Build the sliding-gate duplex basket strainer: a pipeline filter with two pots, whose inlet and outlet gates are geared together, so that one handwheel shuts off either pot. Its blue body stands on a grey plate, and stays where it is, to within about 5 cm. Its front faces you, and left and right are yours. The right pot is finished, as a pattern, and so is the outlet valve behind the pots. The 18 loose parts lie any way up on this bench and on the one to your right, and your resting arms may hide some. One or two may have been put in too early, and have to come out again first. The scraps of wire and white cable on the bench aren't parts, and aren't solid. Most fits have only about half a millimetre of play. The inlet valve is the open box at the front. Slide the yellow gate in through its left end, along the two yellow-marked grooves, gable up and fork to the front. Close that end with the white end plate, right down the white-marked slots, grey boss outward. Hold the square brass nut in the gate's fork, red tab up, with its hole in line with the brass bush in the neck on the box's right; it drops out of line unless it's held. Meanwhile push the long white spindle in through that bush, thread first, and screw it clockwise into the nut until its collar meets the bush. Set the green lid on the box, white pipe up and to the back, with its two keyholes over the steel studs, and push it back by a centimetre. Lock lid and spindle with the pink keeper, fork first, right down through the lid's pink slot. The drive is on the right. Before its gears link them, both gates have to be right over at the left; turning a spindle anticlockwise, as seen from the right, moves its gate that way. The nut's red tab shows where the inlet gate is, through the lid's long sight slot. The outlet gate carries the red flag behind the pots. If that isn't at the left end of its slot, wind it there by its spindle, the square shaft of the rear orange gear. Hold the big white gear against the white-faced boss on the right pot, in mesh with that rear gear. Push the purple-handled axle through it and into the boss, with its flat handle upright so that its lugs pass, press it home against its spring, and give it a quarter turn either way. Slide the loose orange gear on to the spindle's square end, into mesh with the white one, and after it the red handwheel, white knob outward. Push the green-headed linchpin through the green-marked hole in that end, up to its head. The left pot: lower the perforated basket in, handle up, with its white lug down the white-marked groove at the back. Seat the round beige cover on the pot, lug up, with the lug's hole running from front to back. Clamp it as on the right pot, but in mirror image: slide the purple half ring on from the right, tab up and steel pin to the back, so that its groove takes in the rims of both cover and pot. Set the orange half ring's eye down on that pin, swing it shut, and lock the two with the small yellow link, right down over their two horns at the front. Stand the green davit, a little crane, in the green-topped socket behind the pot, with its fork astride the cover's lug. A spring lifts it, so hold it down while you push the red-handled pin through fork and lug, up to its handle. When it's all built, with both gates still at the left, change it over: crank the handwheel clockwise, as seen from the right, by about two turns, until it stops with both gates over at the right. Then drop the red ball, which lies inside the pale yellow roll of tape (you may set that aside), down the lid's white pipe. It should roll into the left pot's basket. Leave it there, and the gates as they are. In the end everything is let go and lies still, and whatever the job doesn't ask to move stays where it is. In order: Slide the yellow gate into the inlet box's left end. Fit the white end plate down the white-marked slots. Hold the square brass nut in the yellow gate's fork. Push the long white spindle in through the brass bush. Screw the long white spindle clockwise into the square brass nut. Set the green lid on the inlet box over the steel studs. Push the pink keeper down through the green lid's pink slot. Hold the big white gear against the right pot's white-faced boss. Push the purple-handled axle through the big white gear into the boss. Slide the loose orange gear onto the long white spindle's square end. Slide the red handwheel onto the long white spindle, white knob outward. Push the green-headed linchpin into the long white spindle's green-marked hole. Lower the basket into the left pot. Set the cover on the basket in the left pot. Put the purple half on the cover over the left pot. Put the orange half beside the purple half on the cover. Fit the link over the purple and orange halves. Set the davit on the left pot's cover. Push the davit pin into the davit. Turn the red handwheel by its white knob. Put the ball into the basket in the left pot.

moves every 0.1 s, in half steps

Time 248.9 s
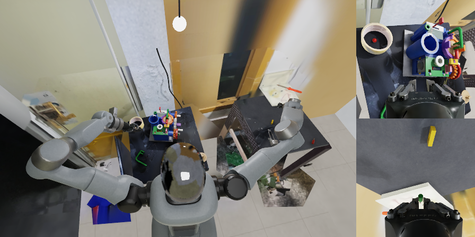C557 R684790467523575562406499535010e622694351 L433763400548584527587451497024e382648307

R402520537511502525491e498496502
R370522543514502531491e496494502
R341520549514502537491e496492502
R318520545513504543491e496492504
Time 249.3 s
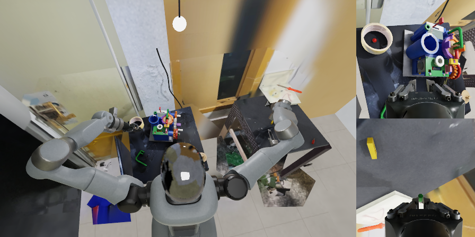C557 R662793474510572568410478537010e622693351 L433763400548584527587451497024e382648307

R293514542512506549491e494492505
R276510530508508553491e494490505
R262502515502508556491e494490505
R254496496496508557491e494490503
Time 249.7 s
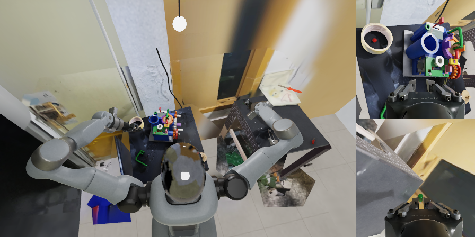C557 R614795480487567573432441542010e621692352 L433763400548584527587451497024e382648307

R248488477491508557491e494490503
R243484453484506556491e494490505
R243478433478502553491e494490505
R248472408473500549491e494490505
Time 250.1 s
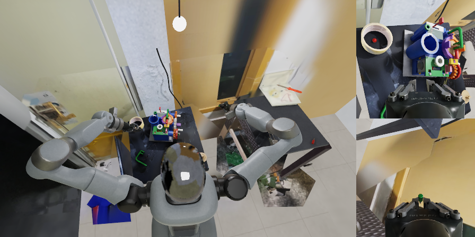C557 R565793470465567566463426555010e620690352 L433763400548584527587451497024e382648307

R259466387469498546491e494490503
R275466367465494542491e494490503
R296462354464492536491e494490503
R319460344463488528491e494490503
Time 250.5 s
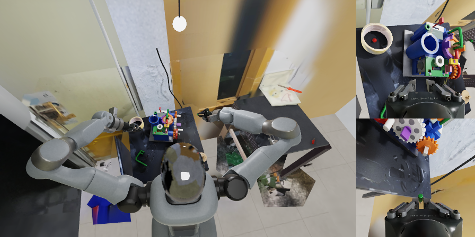C557 R523787443445568547483435574010e619688353 L433763400548584527587451497024e382648307

R343460341465486524491e496492502
R370460350468486520491e496492502
R398466363474486515491e496494502
R422470384479488510491e496494502
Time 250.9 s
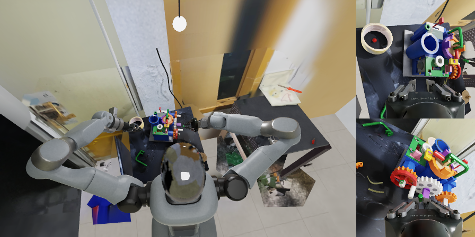C557 R499780415432568527484451585010e619687353 L433763400548584527587451497024e382648307

R445478410483490506491e496496502
R468484445490494503491e498496502
R486492480e498498500
R495496493
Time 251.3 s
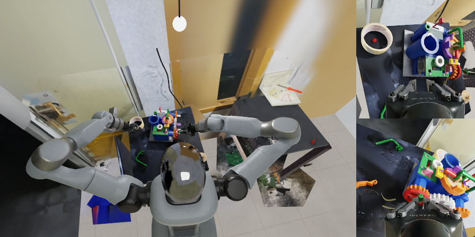C557 R493778405430569521483456588010e619687353 L433763400548584527587451497024e382648307

R496498498
R498498498
R498498498
R498498498
R498498498
R498498498
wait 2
R497500492500502500491
R497502488500506498491
R496502486500506498491
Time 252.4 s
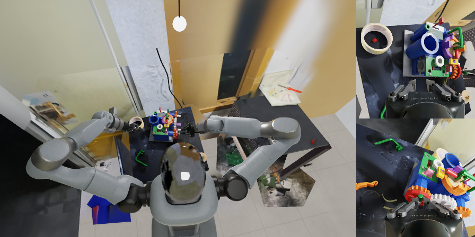C557 R493778404431569523484456588010e619687353 L433763400548584527587451497024e382648307

R497500488500504500491
R497500488500506500491
R497502488498506500491
R497500488
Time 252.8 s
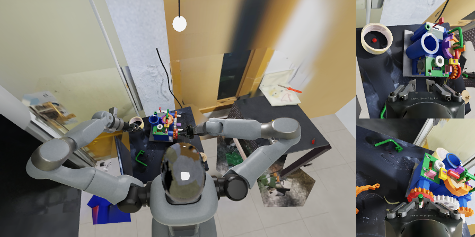C557 R492779402432569524487456589010e619687353 L433763400548584527587451497024e382648307

hold
hold
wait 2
R498504502
R494508505
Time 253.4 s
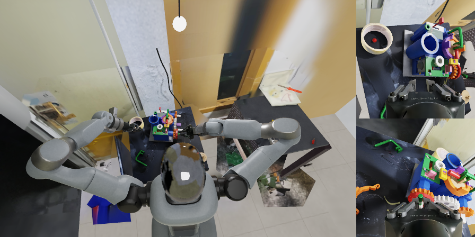C557 R492779401432569524488457589010e619687353 L433763400548584527587451497024e382648307

R494508505
R494506505
R494506505502500502491
R494506503
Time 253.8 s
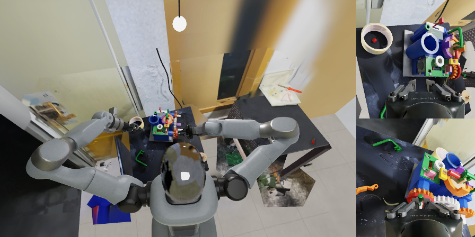C557 R491780402432569525488456589010e618688354 L433763400548584527587451497024e382648307

R498508502
R500510504
R501510506
R500510504
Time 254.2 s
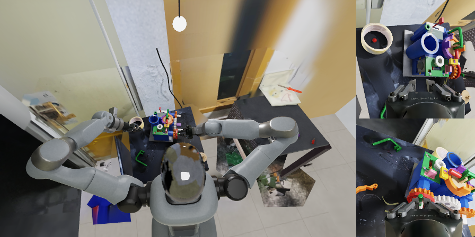C557 R491781403432569525488456589010e617688355 L433763400548584527587451497024e382648307

R500510504
R503508506
R503510506
R501512508
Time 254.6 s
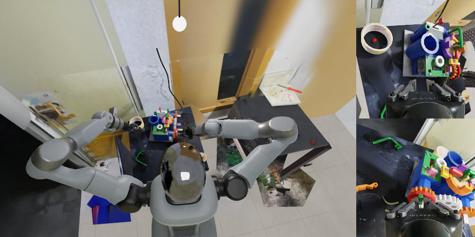C557 R491783403432569525488456589010e617689356 L433763400548584527587451497024e382648307

R501512510
R501512510
R500500500
R500500500500500500491
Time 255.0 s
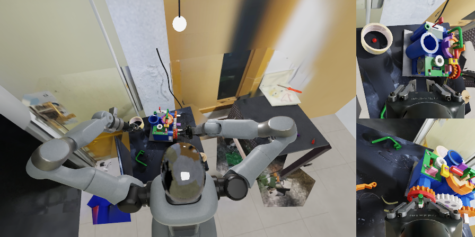C557 R490783404431568525488456589010e617689356 L433763400548584527587451497024e382648307

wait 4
R502500500
R500498498
R502498500
R502498502500500498491
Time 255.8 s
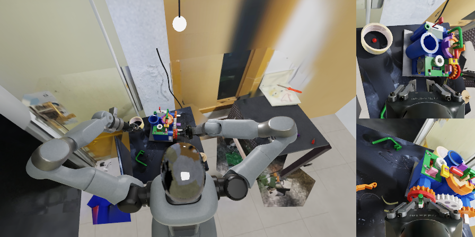C557 R490783404431568525488456589010e617689356 L433763400548584527587451497024e382648307

R503502506
R501506508
R501510508
R501512508
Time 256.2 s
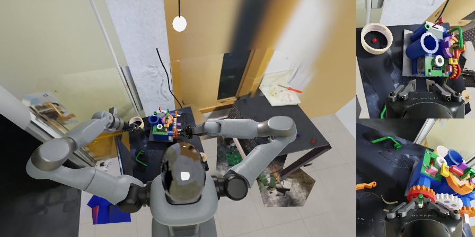C557 R490784404431569524488456589010e616689357 L433763400548584527587451497024e382648307

R503510506
R503508506
R501508506
R501510506
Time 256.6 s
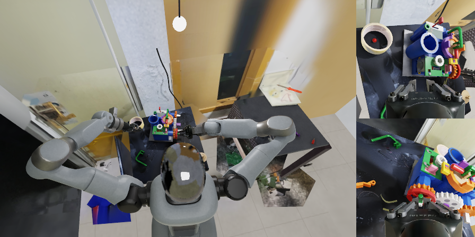C557 R491785405431569524488456589010e616690357 L433763400548584527587451497024e382648307

R503508506
R500508504
R502506504
R502504504
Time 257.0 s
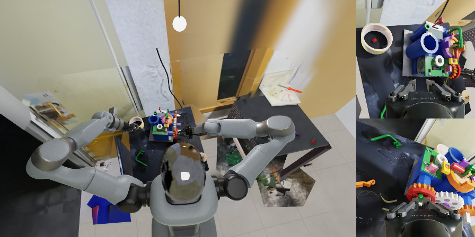C557 R490786405431568524488456589010e616690358 L433763400548584527587451497024e382648307

R502504504
R502504504
R502504504
R502504504
R502506504
R502504504
R502504504500502498514
R502504504500502498511
R502504504502500498508
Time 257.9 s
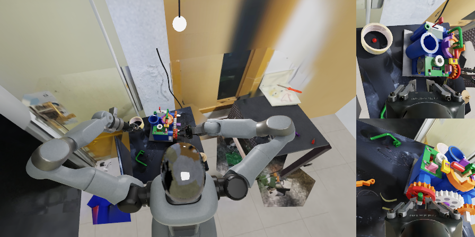C557 R491786406432569525488456589020e615690358 L433763400548584527587451497024e382648307

hold
hold
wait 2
R510490497
R519480494
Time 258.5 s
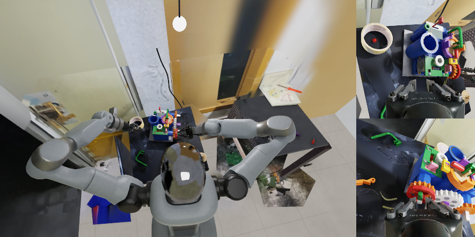C557 R492785406432569525487456589020e617690356 L433763400548584527587451497024e382648307

R533464488
R540456483
R555466486497512506540
R567484488495524511540
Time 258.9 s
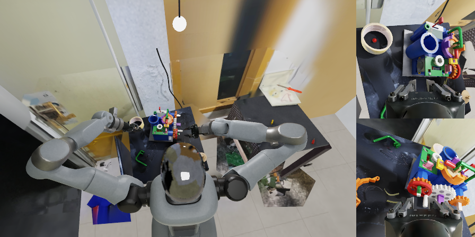C557 R500779404432568526490456589031e624689346 L433763400548584527587451497024e382648307

R555496490495522509532
R551496488495520509514
R563494491495522509505
R569496490493524509500
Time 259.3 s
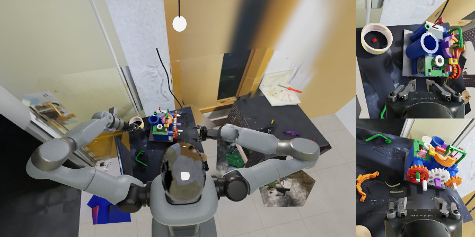C557 R515778402433565536511460591064e635697327 L433763400548584527587451497024e382648307

R567496488495522509500
R569498488495520509500
R569498488495520509500
R570498492497520508500
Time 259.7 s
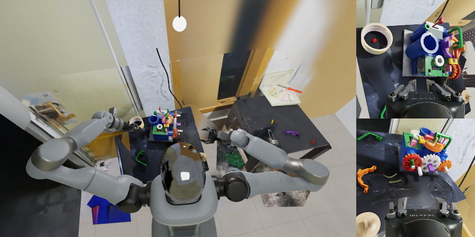C557 R530779400436563544526464590064e640709305 L433763400548584527587451497024e382648307

R569498490495520509500
R570498492495520509500
R570496494497520508500
R572500492497520508500
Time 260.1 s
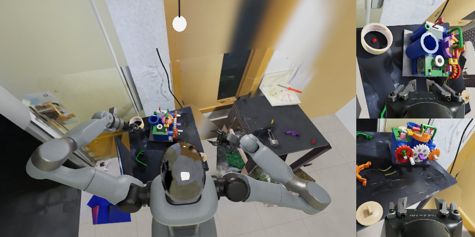C557 R544779397439561550539469586064e638721285 L433763400548584527587451497024e382648307

R574502494497520508500
R574504494497520508500
R574504494497518506500
R574504492497518506500
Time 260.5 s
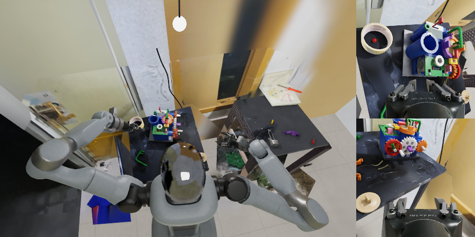C557 R558780396442559556552473581064e632728269 L433763400548584527587451497024e382648307

R576504491497518506500
R576506491497518506500
R576506493497518506500
R576508491495518507500
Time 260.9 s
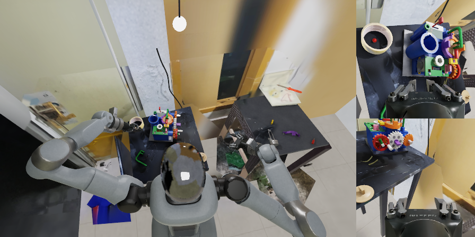C557 R573781394447558562562478575064e627731259 L433763400548584527587451497024e382648307

R575508489497518506500
R575506489497518506500
R575508489497518506500
R576508491497518506500
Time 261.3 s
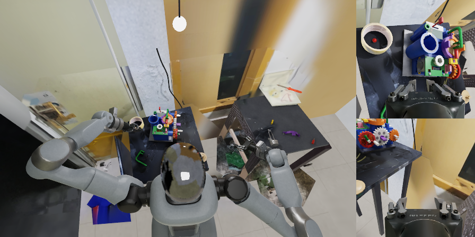C557 R588782392452557567572482567064e623732252 L433763400548584527587451497024e382648307

R575510489497518506500
R576508491497518506500
R575508489497520506500
R575510489497520506500
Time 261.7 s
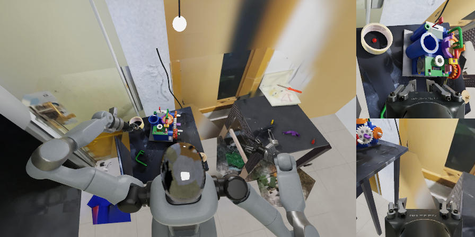C557 R603784390459557571581487557064e620733249 L433763400548584527587451497024e382648307

R575512489497518506500
R575510489497518506500
R575510489497520506500
R575512487497520506500
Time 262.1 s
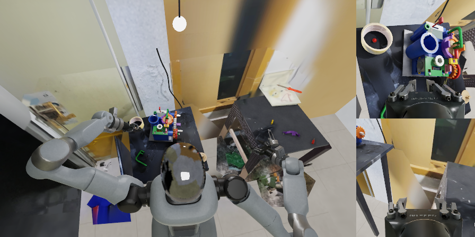C557 R616786389465556575587491548064e618733247 L433763400548584527587451497024e382648307

R575512489497520506500
R575512489497520508500
R576510491499522508500
R577512491499522506500
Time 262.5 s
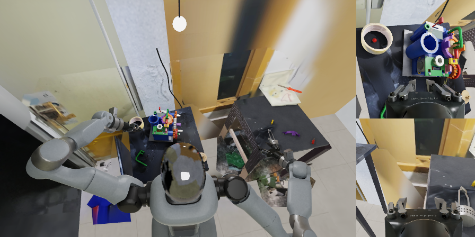C557 R633789386474556578594497534064e617734246 L433763400548584527587451497024e382648307

R575512489497522506500
R575512489497524506500
R572512492499524506500
R562512493499520506500
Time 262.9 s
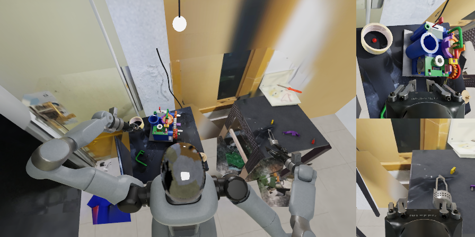C557 R647792384484557581598502518064e616736246 L433763400548584527587451497024e382648307

R541510493500514504500
R534508496500512504500
R530508497498512504500
R530506497498512504500
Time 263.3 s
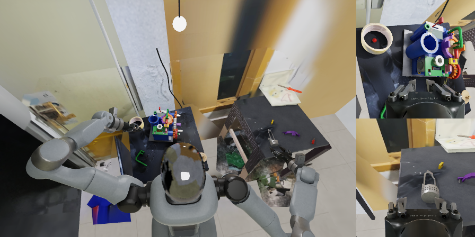C557 R654793383489557581599504510064e616737246 L433763400548584527587451497024e382648307

R522504497500510504500
R518504498500508502500
R514504496500506502500e502490498
R512502499500506502500e504486498
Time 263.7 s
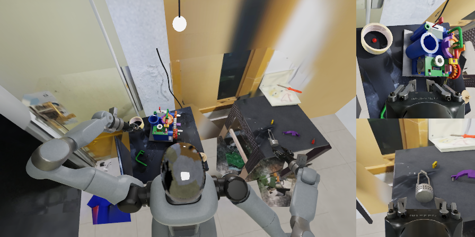C557 R658794383493557582600506504064e616737246 L433763400548584527587451497024e382648307

R510506497
R508504497500504502500
R510504497500506502500
R508504499
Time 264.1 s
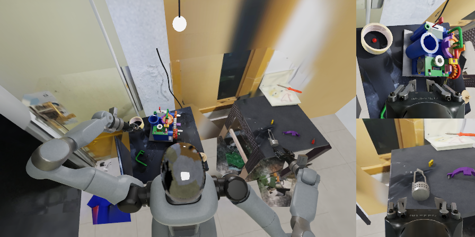C557 R660795383496557582600507501064e616736246 L433763400548584527587451497024e382648307

Re504490502
Re504490500
hold
hold
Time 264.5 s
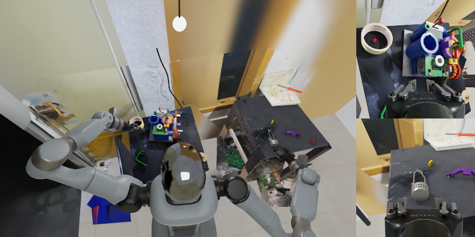C557 R660795383496557582600507500064e617736247 L433763400548584527587451497024e382648307

hold
R499514524498498500500
R498530551
R495522547
R498518534
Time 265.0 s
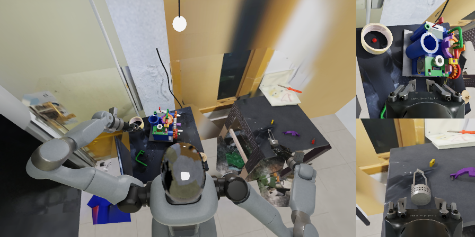C557 R660800390495558581600507501064e621737252 L433763400548584527587451497024e382648307

R500520534
R497516529e517496524
R498510518e514492517
R501508508
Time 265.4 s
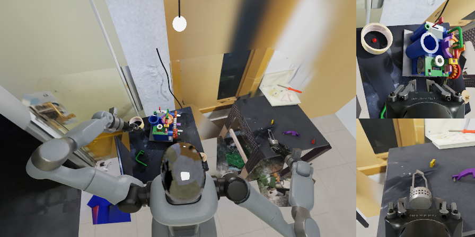C557 R660803395495558582600507501064e623737256 L433763400548584527587451497024e382648307

R498504504
R498498504500500502470
R498498504500500502470
R500498502500500500479
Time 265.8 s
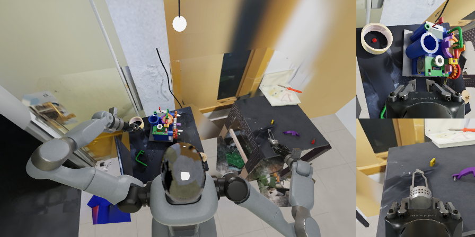C557 R660803395495558581600508501049e624736256 L433763400548584527587451497024e382648307

R500498502500500500486
R498498502500500500486
R498498502500500500486
R500488502
R500480500
R498442502
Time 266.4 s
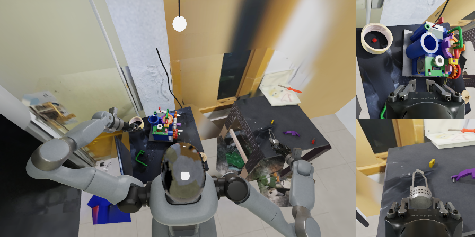C557 R660800395495559581600508501049e624736256 L433763400548584527587451497024e382648307

R496410502
R497430506
R496474502e504486496
Re504488498
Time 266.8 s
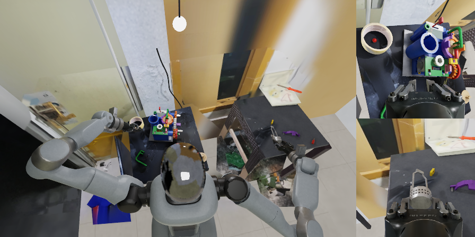C557 R660791395495558581600508501049e624733254 L433763400548584527587451497024e382648307

hold
R498494504
R498494504
R498496504
R498496502
R498496502
R498496502
R498496502
R498496502
R498496502
hold
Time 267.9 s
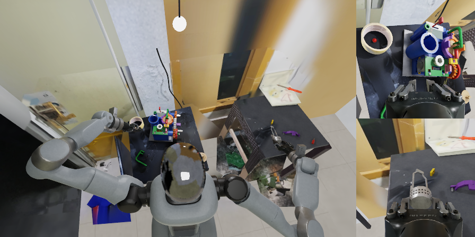C557 R659791395495558581600508501049e624732254 L433763400548584527587451497024e381649307

hold
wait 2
L510504499500502496500e496504504
L532512494498502486500e490516515
L561524489499504472500e479532525
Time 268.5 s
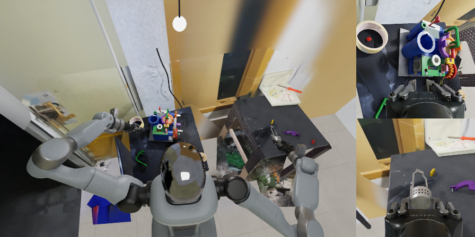C557 R659790395495558581600508501049e624732254 L436763400552581527585447496024e381650308

L586528480497506458500e468550534
L599526468496504448500e462564537
L603514464497502442500e459574533
L597500455499500438500e459582529
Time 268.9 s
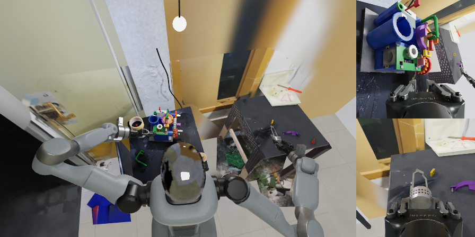C557 R659790395495558581600508501049e624732254 L455767395578558524560420494024e373662315

L581484450500498434500e458588519
L560474447501496436500e461590511
L537464451503492439500e466584500
L519456452504490443500e471576491
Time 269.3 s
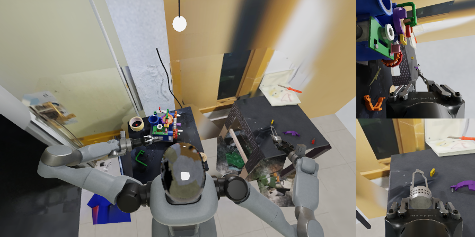C557 R659790395495558581600508501049e624732254 L469760384595510529512401493024e364682317

L501458454504490451500e476568485
L491464461505490459500e480554484
L488472469505492471500e486540485
L492484481502496484500e493522489
